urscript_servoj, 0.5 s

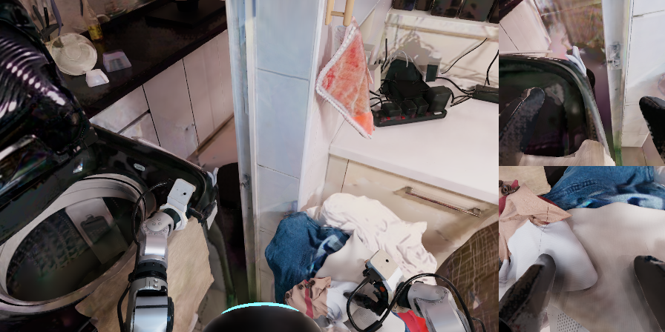R joints -13 -50 3 0 27 35 49, 314 -202 10, 53 56 -64, 70 -71 -4, 65. L joints -66 27 1 65 5 6 -36, 511 170 83, 86 -39 -33, -46 -87 -18, 76. Camera -33 9 700, 73 3 -68, 1 -100 -4
servoj([-0.2321, -0.8675, 0.0486, -0.0073, 0.4680, 0.6114, 0.8467]) # right
rq_move(39) # right
servoj([-1.1581, 0.4719, 0.0243, 1.1323, 0.0850, 0.1127, -0.6226]) # left
rq_move(2) # left

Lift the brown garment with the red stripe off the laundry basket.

servoj([-0.2276, -0.8196, 0.0848, 0.0393, 0.4336, 0.5623, 0.8192]) # right
